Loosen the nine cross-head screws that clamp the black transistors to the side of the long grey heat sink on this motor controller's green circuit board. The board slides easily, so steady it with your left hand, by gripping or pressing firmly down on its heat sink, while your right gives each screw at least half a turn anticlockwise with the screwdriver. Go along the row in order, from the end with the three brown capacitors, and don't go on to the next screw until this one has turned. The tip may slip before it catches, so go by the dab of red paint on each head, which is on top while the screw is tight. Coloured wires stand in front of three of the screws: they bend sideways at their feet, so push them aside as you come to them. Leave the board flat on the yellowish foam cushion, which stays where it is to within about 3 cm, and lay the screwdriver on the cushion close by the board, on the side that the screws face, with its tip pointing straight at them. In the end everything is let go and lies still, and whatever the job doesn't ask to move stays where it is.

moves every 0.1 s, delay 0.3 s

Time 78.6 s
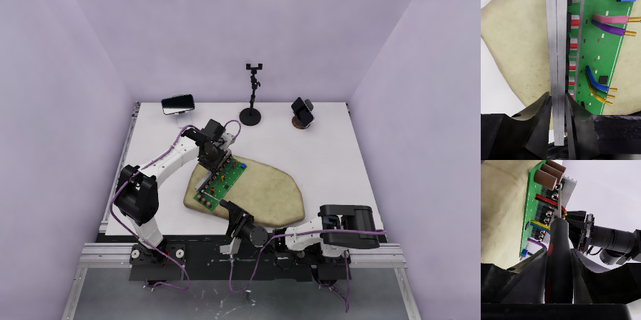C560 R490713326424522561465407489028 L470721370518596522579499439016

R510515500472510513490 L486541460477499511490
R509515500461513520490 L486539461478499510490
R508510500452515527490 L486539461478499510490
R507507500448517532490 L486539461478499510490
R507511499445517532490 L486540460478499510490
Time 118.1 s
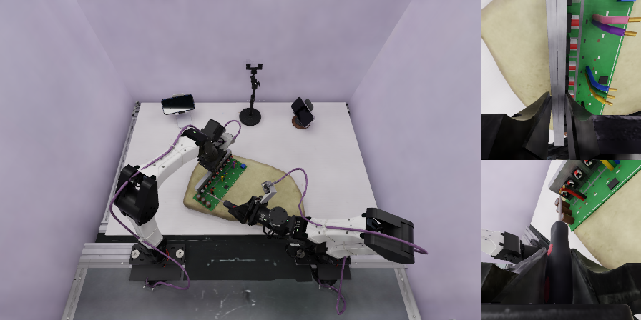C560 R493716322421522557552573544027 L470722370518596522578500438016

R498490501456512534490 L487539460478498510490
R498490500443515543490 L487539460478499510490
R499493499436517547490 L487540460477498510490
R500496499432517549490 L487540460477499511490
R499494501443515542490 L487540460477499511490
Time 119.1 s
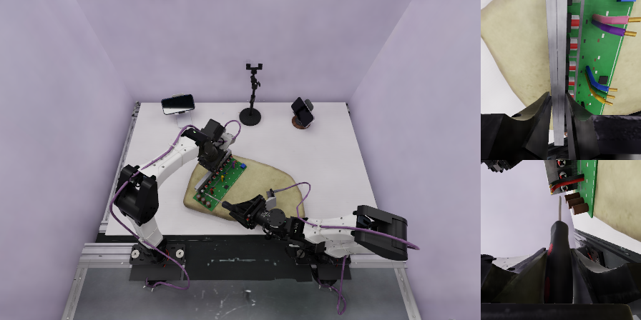C560 R490713321422526557506594466027 L470722370518596522578500438016

R494493505498501506490 L487539460478498510490
R493491505499500506490 L487540460477499510490
R491489505500500506490 L487539460478499510490
R491487505500500507490 L487540460477499510490
R490487505501500507490 L487539460478499510490
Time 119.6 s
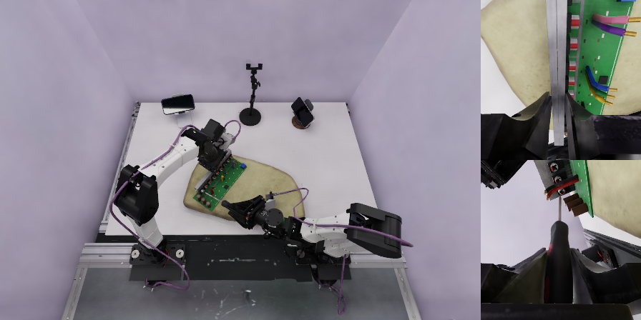C560 R490715322423528557502591459027 L470722370518596522578500438016

R490488505501499506490 L487540460477498510490
R491489505501499506490 L487539460478498510490
R491487505501499506490 L487540460477499511490
R491487504501499506490 L487539460478499510490
R490488504501499506490 L487540460477499510490
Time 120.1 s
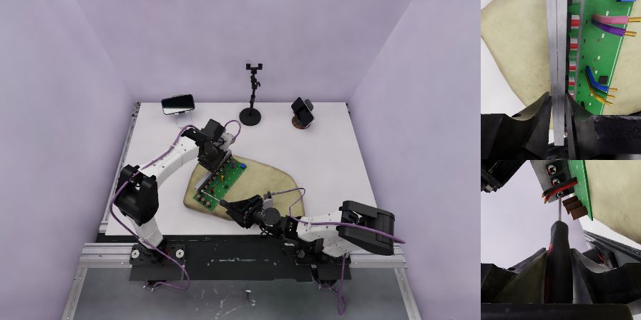C560 R488716324423528558501591458027 L470722370518596522578500438016

R489488505501499506490 L486540460477499510490
R489488506501499506490 L487540460477498510490
R500500500500500500490 L487539460478498510490
L487539460478498510490
L487539460478498510490
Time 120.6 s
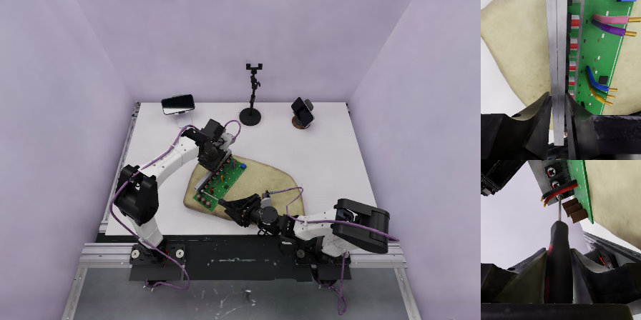C560 R486717325423528558501591458027 L470722370518596522578500438016

L487540460477498510490
R500501501503499498490 L487540460477498510490
R500502503507498496490 L487540460477498510490
R500502503524493485490 L487539460477498510490
R501501502539488474490 L487539460478498510490
R502501501552484465490 L487539460478498510490
R503500500558482460490 L487539460478498510490
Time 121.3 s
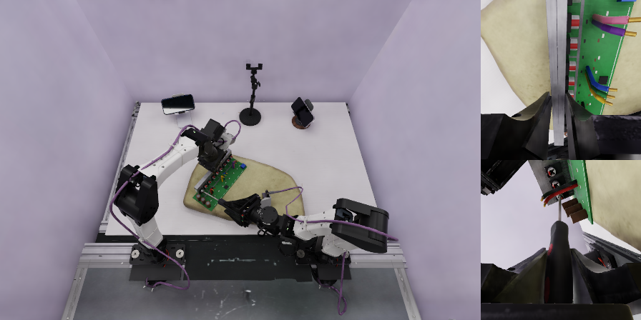C560 R486717325423527558505593462027 L470722370518596522578500438016

R502500501562481458490 L487540460477498510490
R500500502563481457490 L487541460477498510490
R499500503564481457490 L487540460477498510490
R499499504565481457490 L487539460477498510490
R500499504565481457490 L487539460477498510490
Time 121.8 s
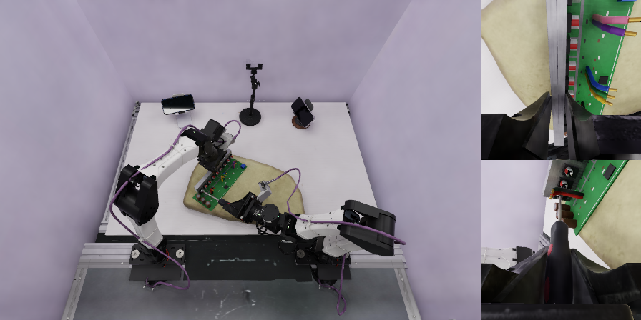C560 R488718325422525557546585526027 L470722370518596522578500438016

R499499504566481456490 L487539460478498510490
R499498503566481456490 L487540459477498510490
R499498504566481456490 L487539460477498510490
R498498504565481457490 L487540460477498510490
R497498504565480457490 L487539460478498510490
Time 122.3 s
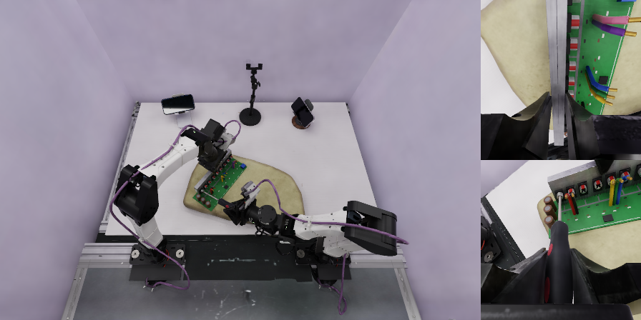C560 R488719327420523556560515579027 L470722370518596522578500438016

R496499504565480457490 L487539459477498510490
R495499504565480457490 L487539460478498510490
R495499503564480457490 L487540460477498510490
R496498503564480457490 L487540460477498510490
R497498501563480457490 L487540460477498510490
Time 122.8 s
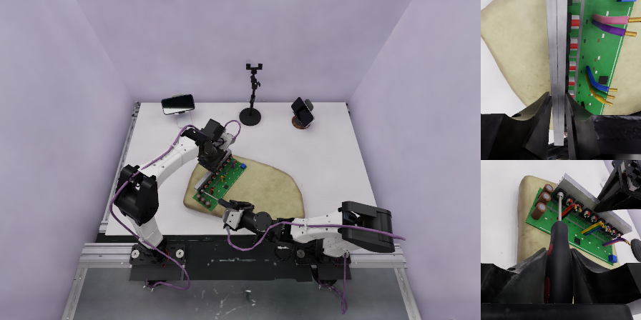C560 R489718328419524554526433569027 L470722370518596522578500438016

R500498500564480457490 L487539460478498510490
R500499500547485469490 L487539460478498510490
R500500499530490480490 L487539460477498510490
R500500499516494490490 L487540460477498510490
R500501499508497496490 L487540460477498510490
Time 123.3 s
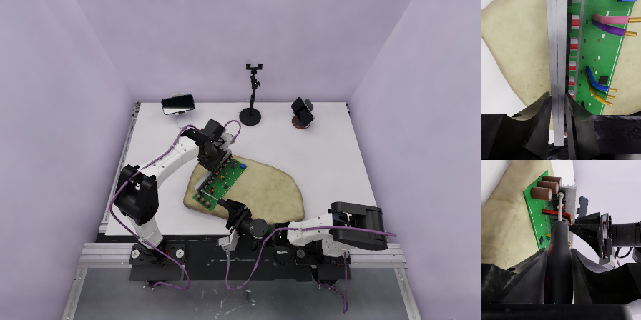C560 R488715328420527553472404507027 L470722370518596522578500438016

R500500500500500500490 L487539459477498510490
R500500500500500500490 L487539460478498510490
L487539460478498510490
L487539460477498510490
L487540460477498510490
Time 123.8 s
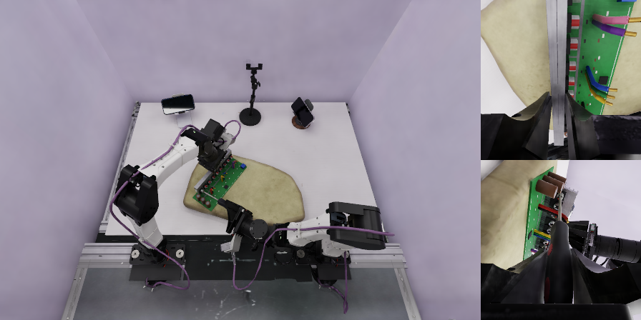C560 R488715328420528553464407495027 L470722370518596522578500438016

L487540460477498510490
L487539459477498510490
L488539460477498510490
L487539460478498510490
L487539459477498510490
L487540459477498510490
L487540460477498510490
R502500498495501504490 L487539460477498510490
R505500496491502507490 L488539460478498510490
R505500496491503508490 L487539460478498510490
R507497496493502507490 L487539459477498510490
R508495496496501505490 L487539460477498510490
R509493495498501505490 L487540460477498510490
R508491494498501504490 L487539460477498510490
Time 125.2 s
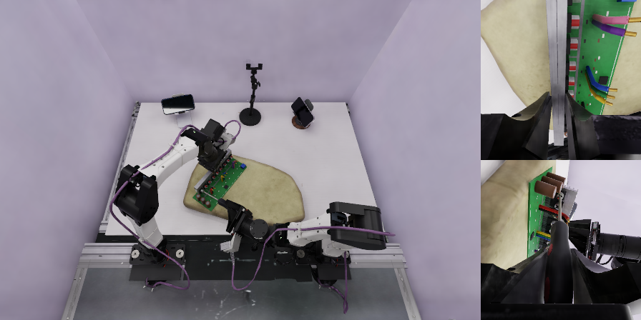C560 R488715328420528553468405501027 L470722370518596522578500438016

R507492495499501504490 L487539459477498510490
R507491495499501504490 L487539460478498510490
R508493495499501504490 L487540459477498510490
R509495494498501503490 L487539460477498510490
R510494494498500504490 L487540460477498510490
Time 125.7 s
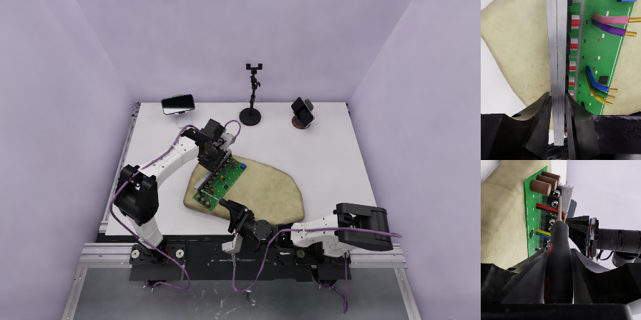C560 R490712327419525553472404503027 L470722370518596522578500438016

R509495495498501503490 L487539460478498510490
R510498494498501503490 L487539459477498510490
R510501493497501502490 L487539460477498510490
R512503492496501502490 L487540460477498510490
R512503493496502503490 L487539460477498510490
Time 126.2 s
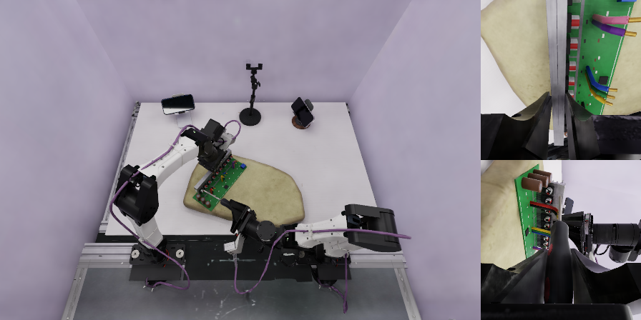C560 R492710326418522553476403505027 L470722370518596522578500438016

R512502493496502503490 L487539459477498510490
R512503493496502503490 L487539460478498510490
R513503494496502503490 L487540459477498510490
R513502494496502503490 L487539460477498510490
R513503494496502503490 L487540460477498510490
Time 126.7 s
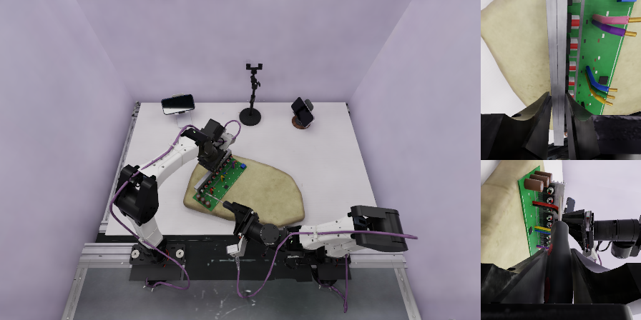C560 R494710323418523552479403508027 L470722370518596522578500438016

R513504494496502502490 L487539460478498510490
R513504494495502502490 L487539459477498510490
R513505494495502502490 L487539460477498510490
R512505495496502502490 L487540460477498510490
R509506496482506511490 L487539460477498510490
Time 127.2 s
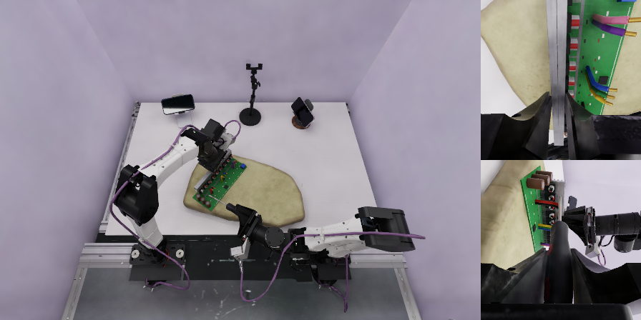C560 R498710321417522552482402513027 L470722370518596522578500438016

R507507498468509520490 L487539459477498510490
R505505499456512529490 L487539460477498510490
R504503499450514535490 L487540459477498510490
R503501501460511528490 L487539459477498510490
R504501504472508520490 L487540459477498510490
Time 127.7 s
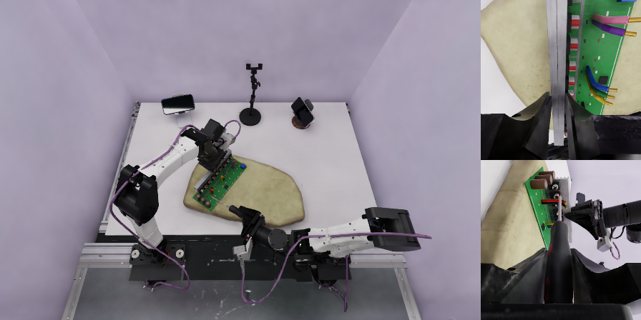C560 R500711320417522552497406535027 L470722370518596522578500438016

R505500506482504512490 L487539460478498510490
R505500506488502509490 L487539460478498510490
R505501506490501507490 L487539460477498510490
R505503505492500505490 L487540460477498510490
R506506504492499504490 L487540460477498510490
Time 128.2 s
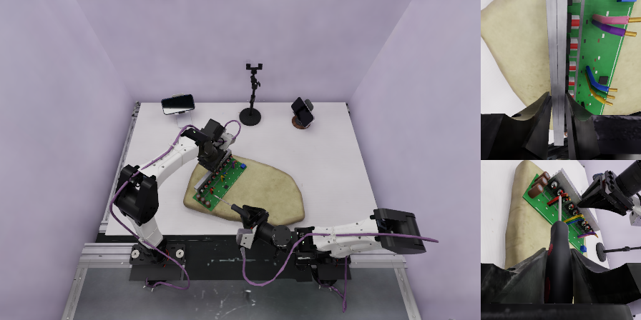C560 R502712322419519555525426562027 L470722370518596522578500438016

R507507504493499503490 L487539459477498510490
R506507503494499503490 L487539460478498510490
R505507503494499503490 L487539460478498510490
R505507503494499503490 L487539460477498510490
R506506504493499503490 L487540460477498510490
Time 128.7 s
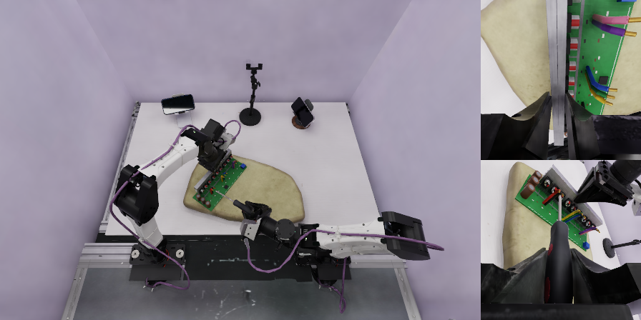C560 R504711325419518555531433567027 L470722370518596522578500438016

R506504504493499504490 L487540460477498510490
R506504504493499504490 L487539459477498510490
R506506503493499504490 L487539460478498510490
R506508503493499503490 L487539460478498510490
R506508503493499503490 L487539460477498510490
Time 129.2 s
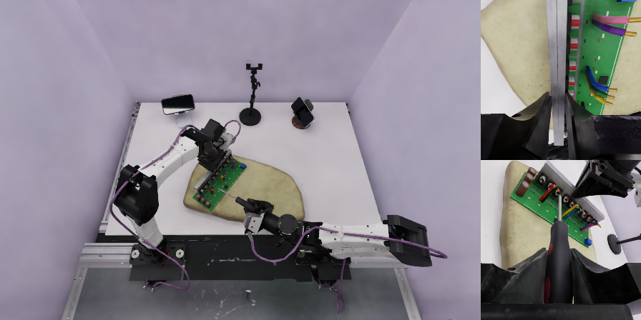C560 R506711328419518556535439571027 L470722370518596522578500438016

R505506502494499503490 L487540460477498510490
R501506502495499503490 L487540460477498510490
R496506501495498502490 L487539459477498510490
R493506502495498502490 L487539460477498510490
R491504503495499503490 L487539460477498510490
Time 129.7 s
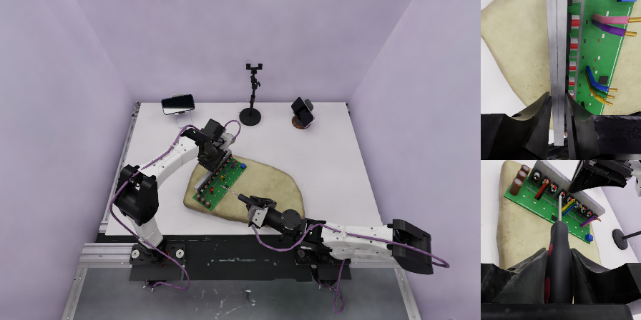C560 R508712330419518556539445574027 L470722370518596522578500438016

R489497503496499506490 L487539460478498510490
R487491504497499508490 L487540459477498510490
R486486505497500509490 L487539459477498510490
R485484506498500509490 L487540460477498510490
R484482507498500510490 L487539460478498510490
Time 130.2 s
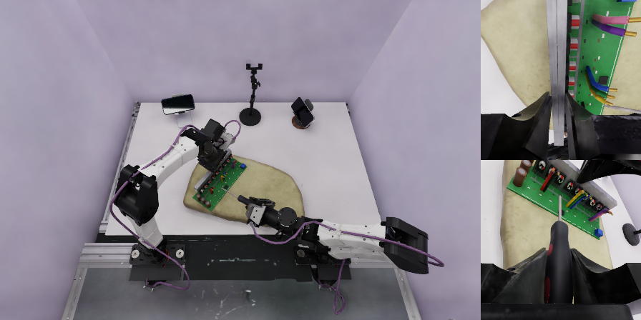C560 R507717331420525555537449577027 L470722370518596522578500438016

R484483507498500510490 L488539460478498510490
R485484507498500510490 L487539460478498510490
R484484507498500509490 L487540460477498510490
R485483507498500509490 L487540460477498510490
R485483503497500510490 L487540460477498510490
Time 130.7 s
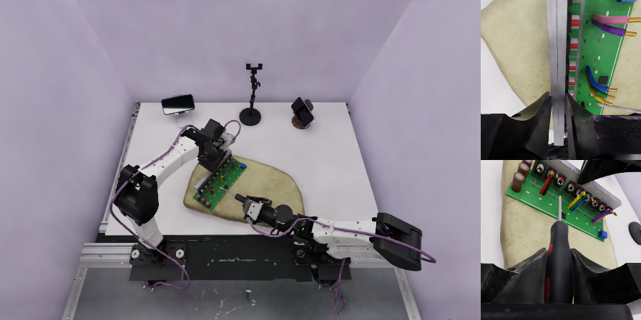C560 R504718333420525555540454579027 L470722370518596522578500438016

R486483498497500510490 L487539460477498510490
R487485495496500510490 L487539460478498510490
R487485494496500510490 L487539460478498510490
R486486492495501510490 L487539460477498510490
R487486492495501510490 L487540460477498510490
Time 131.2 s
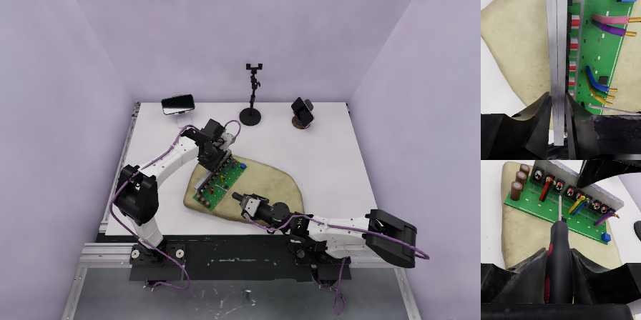C560 R502718334420524555543459580027 L470722370518596522578500438016

R487486493495502510490 L487540460477498510490
R488486494496503510490 L487539459477498510490
R488486494496503510490 L487539460478498510490
R488485494496503510490 L487539460478498510490
R488485494495502510490 L487539460477498510490
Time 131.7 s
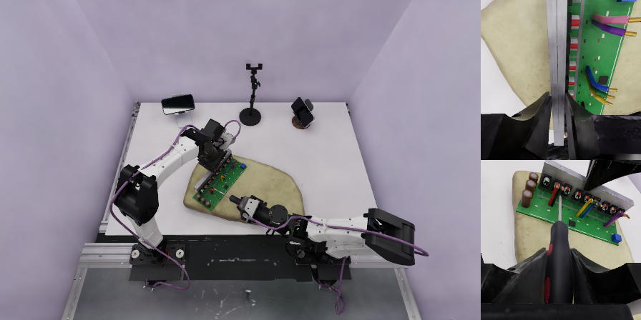C560 R499718330419523554546468583027 L470722370518596522578500438016

R487485493495502510490 L487540460477498510490
R487485492495502510490 L487540460477498510490
R486486491495501510490 L487539459477498510490
R486486491494501510490 L487539460477498510490
R486486490494501510490 L487539460478498510490
